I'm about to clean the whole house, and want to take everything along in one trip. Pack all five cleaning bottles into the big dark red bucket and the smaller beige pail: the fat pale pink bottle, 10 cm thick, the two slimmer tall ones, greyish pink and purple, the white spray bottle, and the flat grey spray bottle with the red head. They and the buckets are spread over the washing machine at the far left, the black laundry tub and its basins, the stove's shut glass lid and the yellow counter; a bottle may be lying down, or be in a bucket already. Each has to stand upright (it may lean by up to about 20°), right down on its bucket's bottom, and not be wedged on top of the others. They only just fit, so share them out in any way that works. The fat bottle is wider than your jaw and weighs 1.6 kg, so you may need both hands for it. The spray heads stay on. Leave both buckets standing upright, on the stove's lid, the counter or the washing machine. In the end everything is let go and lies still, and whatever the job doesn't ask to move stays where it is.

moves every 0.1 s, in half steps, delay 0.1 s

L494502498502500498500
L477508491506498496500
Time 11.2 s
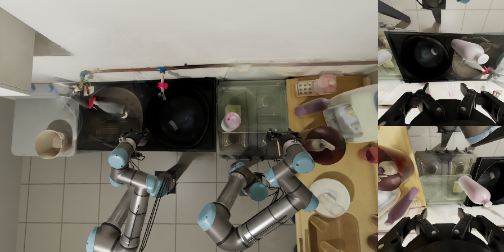C583 R593777268501588548400501501088 L406779269500588547400501498087

L453514483511496491500
L426520471521492487500
L403524456529490484500
L386524441539490485500
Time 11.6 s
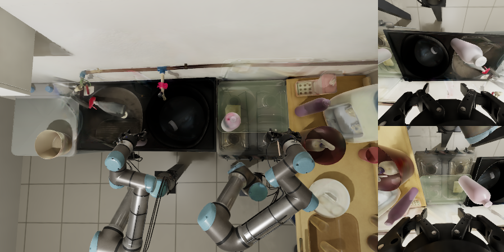C583 R593777268501588548400501501088 L401781268502586550400505496087

L377520426548490491500
L376516412554490498500
L383510403555490506500
L399506402551490513500
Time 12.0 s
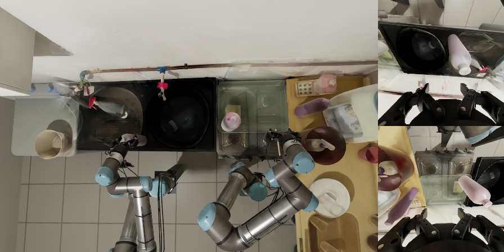C583 R593777268501588548400501501088 L387783260504576565401511493087

L420504409545490517500
L443502428533492516500
L465502452523494513500
L480500471512496507500
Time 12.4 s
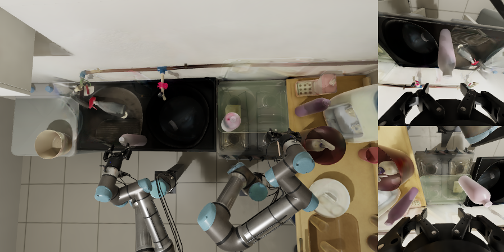C583 R593777268501588548400501501088 L376784249497562578401507491087

L489500485506498504500
L495500492
L498500496
hold
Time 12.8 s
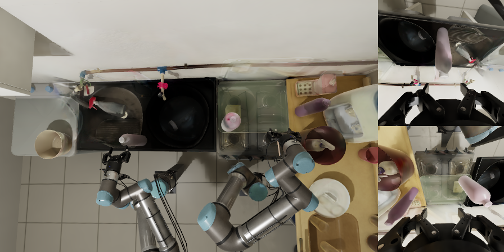C583 R593777268501588548400501501088 L374784247495559581401505490087

hold
hold
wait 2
L499510508500500500492
L499520514500500500492
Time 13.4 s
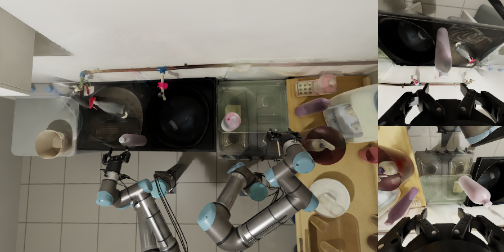C583 R593777268501588548400501501088 L374784246495559581401505490087

L499526520500500500492
L498534524
L498536528500500500479
L498538528500500500483
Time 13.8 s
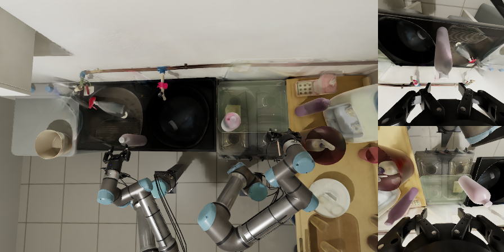C583 R593777268501588548400501501088 L374787248495558581401505490079

L498540530500500500483
L498540530500502500483
L500534524500502500491
L500532524500500500492
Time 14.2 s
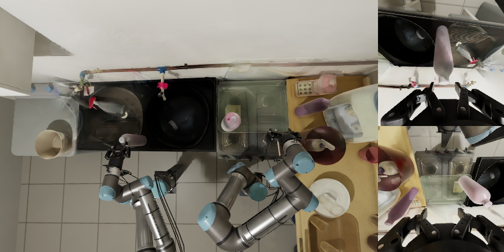C583 R593777268501588548400501501088 L374791252495558581401504490062

L499530522500500500492
L499530520500500500491
L499528520
L499522516
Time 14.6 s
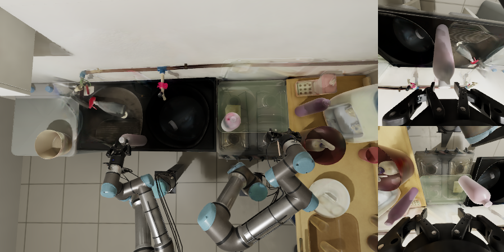C583 R593777268501588548400501501088 L374795254495558581401504491056

L499516512500500500460
L501510508500500500460
L500506504500500500460
hold
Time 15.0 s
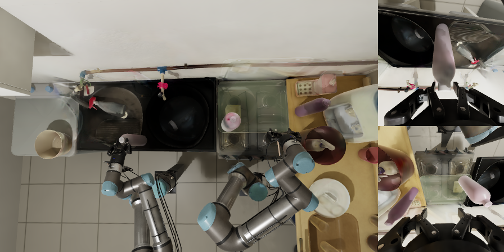C583 R593777268501588548400501501088 L373797256495558581401504491049

L500502502500500498460
L500502500500500498464
L500502500498500498467
L500502500498500500469
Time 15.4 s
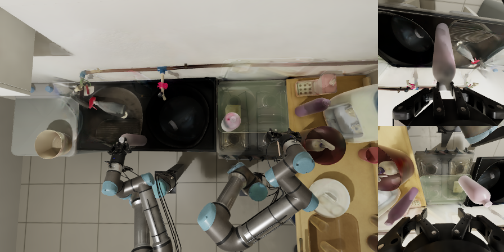C583 R593777268501588548400501501088 L373797256495558582401504491030

L500502500498500500470
L500502500498500500470
L500502500500500500470
hold
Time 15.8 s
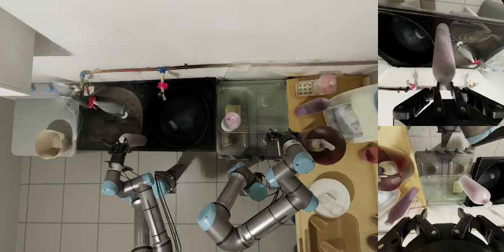C583 R593777268501588548400501501088 L374797256495558581401505491030

hold
hold
hold
hold
hold
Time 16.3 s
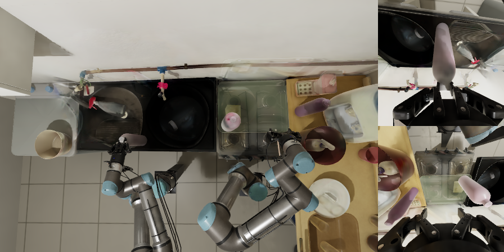C583 R593777268501588548400501501088 L374797256495557582401504491030

L500488498
L500472498
L500458498
L500442498
L500444500
L500458500
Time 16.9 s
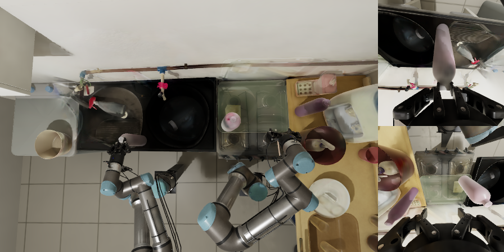C583 R593777268501588548400501501088 L374794256495559581401505491029

L500472500
L500480500
L500484500
L500486500
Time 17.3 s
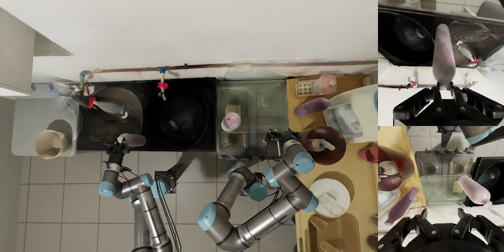C583 R593777268501588548400501501088 L374791256495559581401505491029

L500488500
L500492500
hold
hold
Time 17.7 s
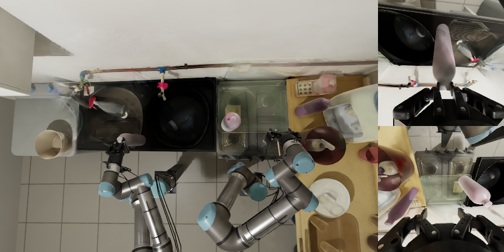C583 R593777268501588548400501501088 L374790256495558581401505491029

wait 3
L496498502
L486486507498498500490
L471468518498494500490
L448444529498490500490
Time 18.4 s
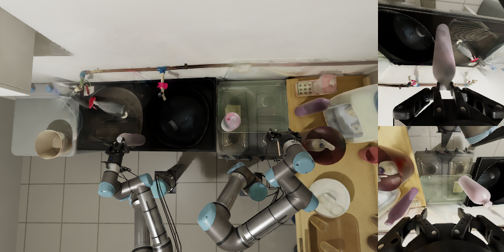C583 R593777268501588548400501501088 L373789256495558581401505491029

L425420543498484500490
L397400555498480500490
L370384567498476500490
L341372577498472500490
